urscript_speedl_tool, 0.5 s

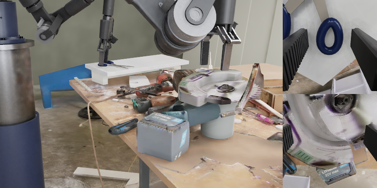R 187 155 831, -3 100 -1, 46 0 -89, 74. L -174 250 1479, -13 99 7, -21 4 -98, 47. Camera 348, 0 26 96, 100 0 0

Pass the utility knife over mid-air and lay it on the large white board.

speedl(in_tool([0.000, 0.000, 0.000, 0.00, 0.00, 0.00]), a=5) # right
rq_move(2) # right
speedl(in_tool([-0.005, -0.002, -0.059, 0.00, 0.00, 0.00]), a=5) # left
rq_move(0) # left
